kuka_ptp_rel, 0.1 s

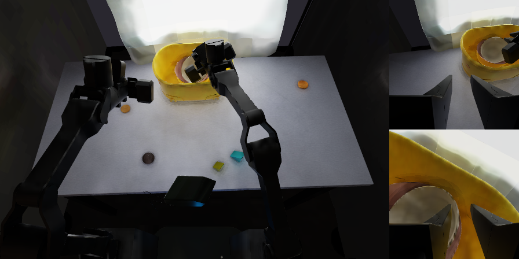R joints 18 146 127 -9 5 -22, 672 -48 128, 86 20 -46, 39 -85 36, 24. L joints -8 89 75 -21 0 0, 459 190 244, 82 -10 -57, -13 -99 -1, 24. Camera 7 -20 800, 46 2 -89, 1 -100 -1

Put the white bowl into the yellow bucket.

R: PTP_REL {A1 -0.26, A2 -2.58, A3 -0.97, A4 -1.85, A5 -0.28, A6 2.12}
R: GRIP(24.0)
L: GRIP(23.8)
